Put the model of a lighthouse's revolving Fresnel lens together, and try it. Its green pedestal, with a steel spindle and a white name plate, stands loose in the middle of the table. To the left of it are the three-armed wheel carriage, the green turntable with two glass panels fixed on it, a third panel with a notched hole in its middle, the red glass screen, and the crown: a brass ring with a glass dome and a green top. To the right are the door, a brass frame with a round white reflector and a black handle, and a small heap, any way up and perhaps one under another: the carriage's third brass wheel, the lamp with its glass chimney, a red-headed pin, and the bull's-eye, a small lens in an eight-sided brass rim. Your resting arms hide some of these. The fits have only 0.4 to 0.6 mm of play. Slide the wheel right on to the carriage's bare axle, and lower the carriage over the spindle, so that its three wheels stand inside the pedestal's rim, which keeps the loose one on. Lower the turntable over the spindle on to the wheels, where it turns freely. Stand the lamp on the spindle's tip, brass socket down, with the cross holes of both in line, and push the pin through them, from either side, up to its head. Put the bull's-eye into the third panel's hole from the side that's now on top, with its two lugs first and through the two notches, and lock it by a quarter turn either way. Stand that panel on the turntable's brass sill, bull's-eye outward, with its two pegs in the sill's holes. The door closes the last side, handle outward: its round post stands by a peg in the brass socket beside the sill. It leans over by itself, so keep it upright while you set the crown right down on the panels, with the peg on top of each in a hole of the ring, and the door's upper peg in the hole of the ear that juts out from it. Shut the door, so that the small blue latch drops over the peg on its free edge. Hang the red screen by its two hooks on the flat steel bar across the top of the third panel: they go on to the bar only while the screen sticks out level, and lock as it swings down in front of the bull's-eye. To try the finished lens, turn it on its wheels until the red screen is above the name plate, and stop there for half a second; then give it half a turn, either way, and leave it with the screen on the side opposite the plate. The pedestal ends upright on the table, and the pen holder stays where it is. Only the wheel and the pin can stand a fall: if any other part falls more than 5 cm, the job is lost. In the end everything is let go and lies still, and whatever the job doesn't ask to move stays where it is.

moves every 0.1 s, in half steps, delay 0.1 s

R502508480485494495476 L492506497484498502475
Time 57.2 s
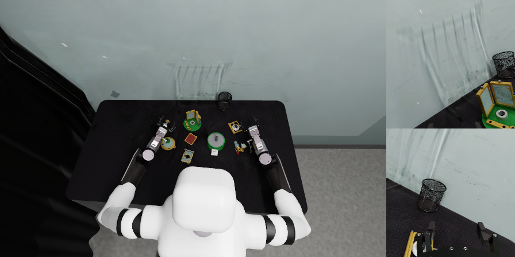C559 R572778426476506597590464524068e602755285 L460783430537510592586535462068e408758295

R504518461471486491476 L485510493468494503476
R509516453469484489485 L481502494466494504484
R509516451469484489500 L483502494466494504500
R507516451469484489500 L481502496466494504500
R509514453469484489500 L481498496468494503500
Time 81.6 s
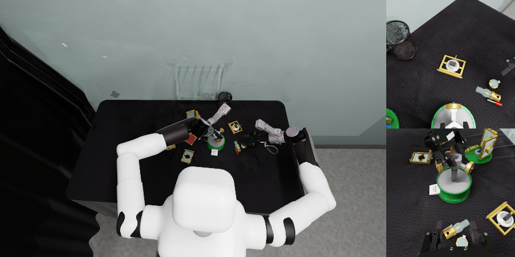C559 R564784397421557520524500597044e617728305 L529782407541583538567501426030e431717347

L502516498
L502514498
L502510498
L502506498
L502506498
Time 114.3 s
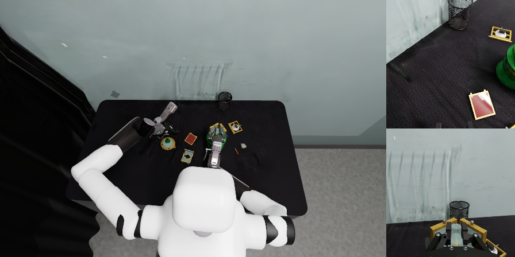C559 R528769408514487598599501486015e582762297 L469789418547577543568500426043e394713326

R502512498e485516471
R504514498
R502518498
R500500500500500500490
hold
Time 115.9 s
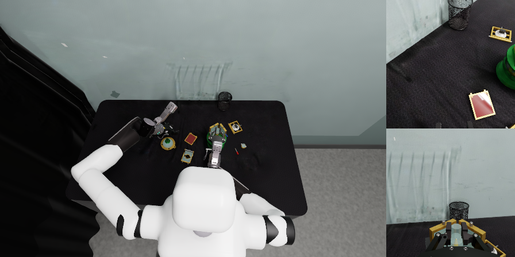C559 R528768408514487598599501486015e580764293 L469789418547577543568500426043e394713326

R498498500
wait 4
R502502500
R502504500498500498490
R504506500
R504506500e494506483
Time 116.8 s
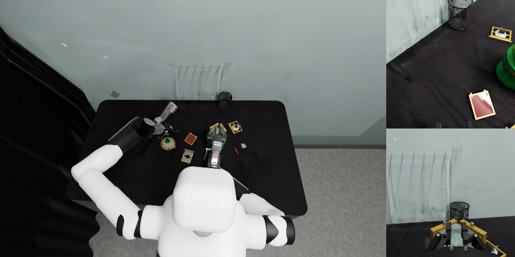C559 R528768408514487598599500486015e580764293 L469789418547577543568500426043e394713326

R502504500e490508481
R502508498
R500508498
R498506500
R498506500
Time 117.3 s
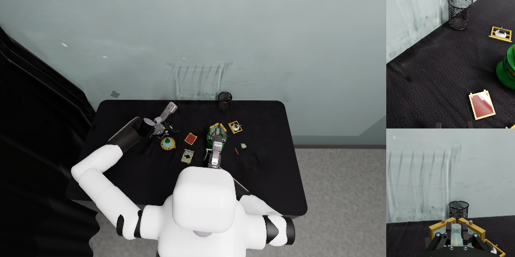C559 R528769408514487598599500486015e579765291 L469789418547577543568500426043e394713326

R500506500
R500500500
hold
hold
hold
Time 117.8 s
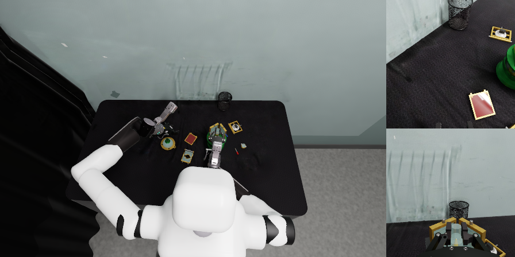C559 R528769408514487598599500486015e579765291 L469789418547577543568500426043e394713326

hold
R500494500
R500488500
R502490500
R502496500
hold
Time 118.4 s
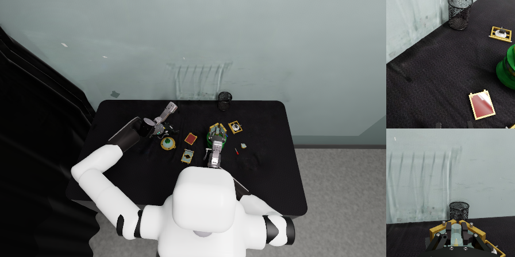C559 R528768408514487598599500486015e579765291 L469789418547577543568500426043e394713326

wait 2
R500502500502500500490
R500504500
R500506500502498500490
R498504498
R498506498
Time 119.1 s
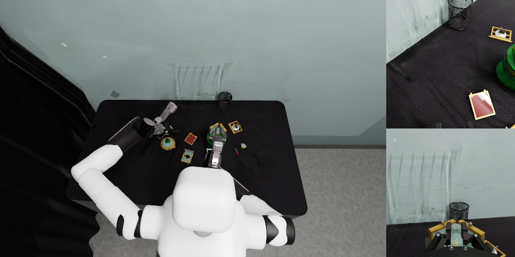C559 R529768408513486598599501487015e579765291 L469789418547577543568500426043e394713326

R498506498
R498506498e495504488
R498506498e495504486
R500508500
R500506500
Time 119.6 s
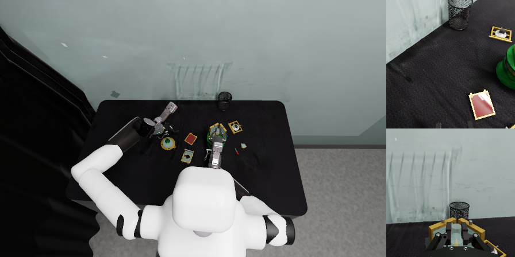C559 R528769407513486598599500487015e578766290 L469789418547577543568500426043e394713326

R500508500
R500508500
R500510500
R500500500
hold
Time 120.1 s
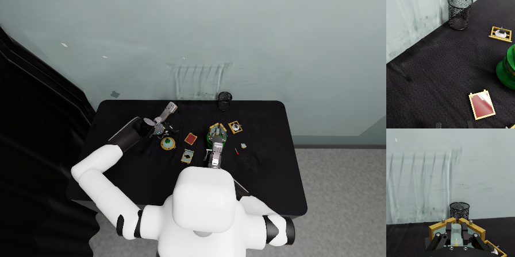C559 R528769407513485598599501487015e578766290 L469789418547577543568500426043e394713326

hold
hold
hold
R500494500
R500490500
R500492500
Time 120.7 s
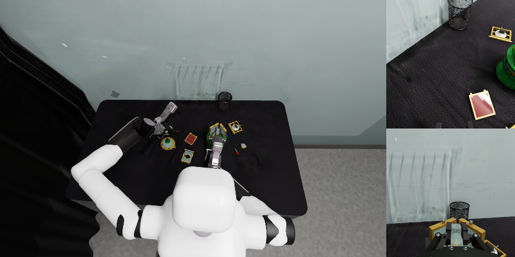C559 R528769407513486598599500487015e578766290 L469789418547577543568500426043e394713326

hold
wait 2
R502500500
R502502500500498500490
R502504500
R502506498498498500490
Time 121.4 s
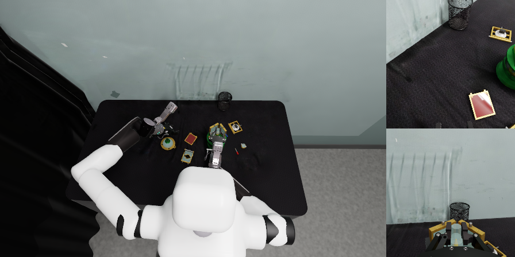C559 R528768407512486598599500488015e579765290 L469789418547577543568500426043e394713326

R500506498
R500504500
R498504500
R500506500
R498506500
R498508500
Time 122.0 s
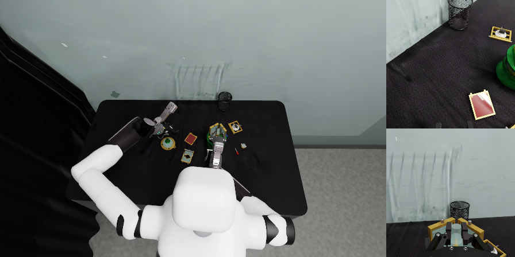C559 R529769407512486598599501488015e579765289 L469789418547577543568500426043e394713326

R498508500
R498510500
R498512500
R500500500500500500490
hold
